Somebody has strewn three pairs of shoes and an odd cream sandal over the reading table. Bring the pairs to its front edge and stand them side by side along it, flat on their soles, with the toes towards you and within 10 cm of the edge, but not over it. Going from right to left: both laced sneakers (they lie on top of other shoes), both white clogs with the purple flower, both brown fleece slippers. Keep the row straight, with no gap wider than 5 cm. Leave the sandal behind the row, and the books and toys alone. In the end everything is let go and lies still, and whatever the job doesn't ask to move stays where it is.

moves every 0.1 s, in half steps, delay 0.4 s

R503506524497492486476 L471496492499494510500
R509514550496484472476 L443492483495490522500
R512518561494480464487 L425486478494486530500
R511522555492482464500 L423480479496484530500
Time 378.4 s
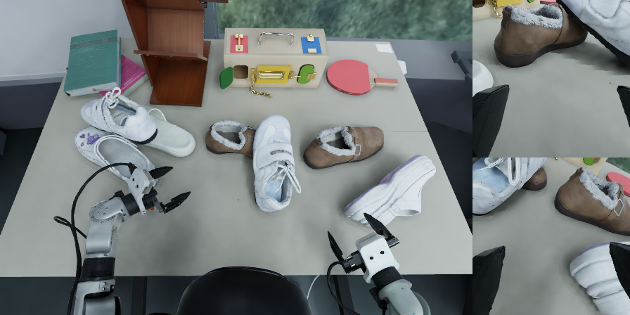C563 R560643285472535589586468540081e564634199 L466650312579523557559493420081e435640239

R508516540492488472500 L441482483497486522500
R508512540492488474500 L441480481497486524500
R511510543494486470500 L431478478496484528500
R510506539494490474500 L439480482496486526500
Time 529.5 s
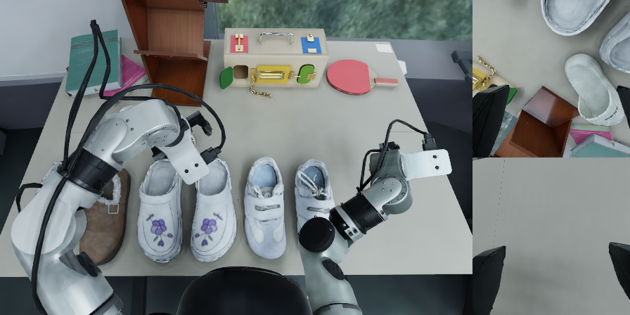C563 R595639314560572535514534407081e540621270 L477619319513592536414529458080e443583267

hold
hold
hold
hold
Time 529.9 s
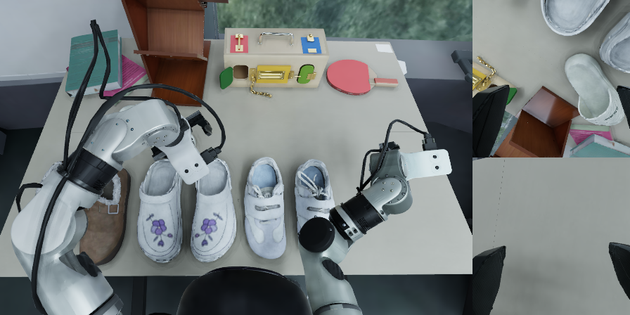C563 R595639314560572535514534407081e540621270 L477619319513592536414529458080e443583267

done
